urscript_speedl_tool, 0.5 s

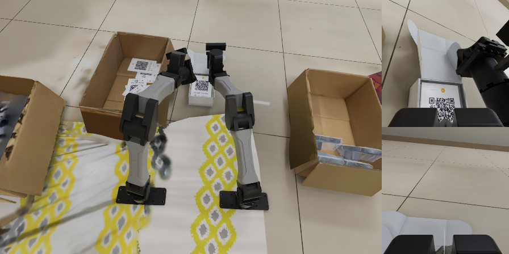R 143 780 845, 7 21 97, 100 -7 -5, 1. L 39 746 674, 45 53 72, 85 -51 -16, 0. Camera 878, 2 88 48, 100 -2 0

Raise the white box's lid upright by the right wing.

speedl(in_tool([0.002, -0.009, 0.013, 0.05, 0.02, 0.00]), a=5) # right
rq_move(255) # right
speedl(in_tool([-0.028, -0.009, 0.071, 0.01, -0.01, 0.00]), a=5) # left
rq_move(255) # left
